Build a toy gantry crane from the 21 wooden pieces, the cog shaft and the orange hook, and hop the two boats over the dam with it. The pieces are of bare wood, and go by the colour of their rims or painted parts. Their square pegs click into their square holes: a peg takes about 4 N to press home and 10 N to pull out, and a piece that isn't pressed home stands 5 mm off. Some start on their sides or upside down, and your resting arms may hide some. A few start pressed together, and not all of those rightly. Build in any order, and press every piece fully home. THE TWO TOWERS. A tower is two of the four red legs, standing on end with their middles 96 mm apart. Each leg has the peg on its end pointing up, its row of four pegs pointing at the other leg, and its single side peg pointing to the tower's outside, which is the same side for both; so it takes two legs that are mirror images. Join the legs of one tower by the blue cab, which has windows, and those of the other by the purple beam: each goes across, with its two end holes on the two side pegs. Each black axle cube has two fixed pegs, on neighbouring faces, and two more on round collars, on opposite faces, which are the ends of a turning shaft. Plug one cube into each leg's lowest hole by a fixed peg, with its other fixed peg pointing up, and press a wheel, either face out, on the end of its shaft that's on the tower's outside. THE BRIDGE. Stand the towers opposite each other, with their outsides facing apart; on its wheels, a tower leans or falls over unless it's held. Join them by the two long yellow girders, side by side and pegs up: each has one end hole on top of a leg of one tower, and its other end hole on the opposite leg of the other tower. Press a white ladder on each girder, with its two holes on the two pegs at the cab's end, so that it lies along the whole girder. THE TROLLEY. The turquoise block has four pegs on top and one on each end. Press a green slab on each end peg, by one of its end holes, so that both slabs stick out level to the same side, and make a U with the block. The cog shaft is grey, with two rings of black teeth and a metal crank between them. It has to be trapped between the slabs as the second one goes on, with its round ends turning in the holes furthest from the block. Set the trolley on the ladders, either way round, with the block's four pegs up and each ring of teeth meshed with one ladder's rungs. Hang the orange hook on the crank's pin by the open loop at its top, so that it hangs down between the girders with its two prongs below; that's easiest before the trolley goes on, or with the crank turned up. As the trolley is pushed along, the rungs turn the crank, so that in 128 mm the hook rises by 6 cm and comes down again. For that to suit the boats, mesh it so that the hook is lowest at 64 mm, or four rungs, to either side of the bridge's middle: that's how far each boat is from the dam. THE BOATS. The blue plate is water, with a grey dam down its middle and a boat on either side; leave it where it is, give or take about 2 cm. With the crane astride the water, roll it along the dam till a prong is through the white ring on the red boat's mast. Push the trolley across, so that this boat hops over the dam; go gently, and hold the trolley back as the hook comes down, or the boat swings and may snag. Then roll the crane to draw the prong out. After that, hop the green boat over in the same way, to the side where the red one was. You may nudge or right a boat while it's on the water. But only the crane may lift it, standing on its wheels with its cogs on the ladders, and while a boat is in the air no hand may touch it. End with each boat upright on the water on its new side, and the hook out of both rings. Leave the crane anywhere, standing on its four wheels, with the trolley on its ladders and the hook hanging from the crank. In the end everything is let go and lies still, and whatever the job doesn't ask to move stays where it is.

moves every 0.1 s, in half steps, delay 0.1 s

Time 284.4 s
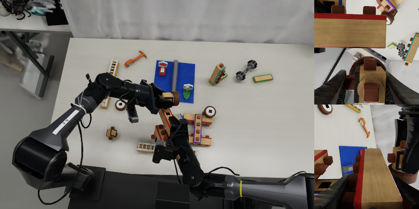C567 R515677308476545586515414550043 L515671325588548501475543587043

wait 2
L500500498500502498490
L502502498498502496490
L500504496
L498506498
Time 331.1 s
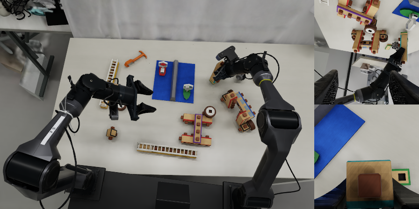C567 R574713381471587540582501557031 L500674325581559506487508599062

R502484502 L463536510541520527500
R496462504 L463536510541520527500
R491444505 L461534511539520528500
R469436508502506502490 L463532508537520526500
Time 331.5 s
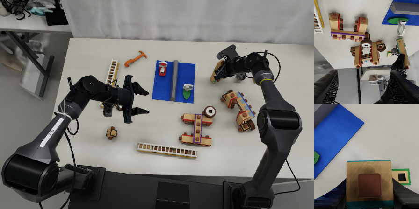C567 R575710382472587541582500557031 L495679326573568510500486599062

R447438510502508502490 L465528508533520524500
R445454508500508502490 L471522507528516519500
R438460507500510502490 L473520509526516517500
R434460507502512502490 L473520509524516519500
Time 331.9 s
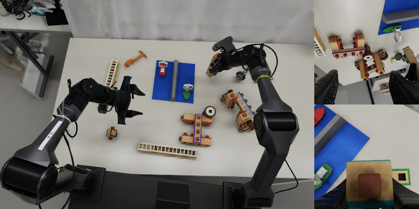C567 R566700383473586543584500554031 L490683327566574513513471595062

R432458508504514504490 L471518507524516519500
R430454508504514504490 L471518507524516519500
R428452504507514505490 L471518507526518519500
R430452504507514505490 L471518509526518519500
